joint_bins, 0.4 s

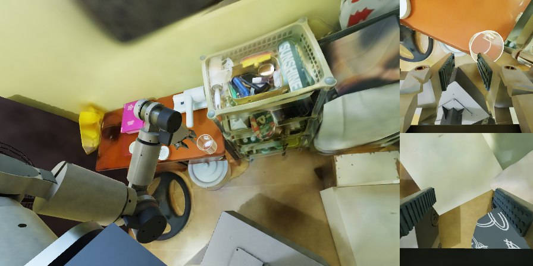R joints 118 -87 69 83 -9 -60 -154, 363 -448 -188, 22 -3 -97, -1 -100 3, 76. L joints -125 -109 103 -115 21 113 -56, 463 404 -48, 0 0 -100, 80 -60 0, 32. Base. Head 34 74. Camera 375 30 636, 18 45 -87, 42 -84 -35

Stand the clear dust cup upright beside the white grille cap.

128 128 128 128 128 128 128 255 128 135 131 144 118 113 116 108 128 128 128 128 128
